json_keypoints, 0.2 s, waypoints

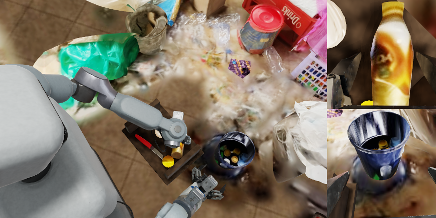R 411 -215 226, 80 12 -59, 16 -99 2, 101. L 388 3 45, 13 2 -99, 73 -67 8, 73. Camera 170 -207 1371, 18 27 -95, 84 -54 0
{"right": {"points": [315.3, -229.1, 297.3, 400.9, -154.9, 224.8, 420.7, -274.6, 227.2]}, "left": {"points": [372.5, 0.5, 164.2, 422.6, -28.4, 49.2, 354.3, 34.3, 41.4]}}

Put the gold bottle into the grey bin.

{"left": {"points": [372.2, 0.3, 163.2, 407.6, -15.1, 46.5, 368.4, 20.9, 42.0]}}
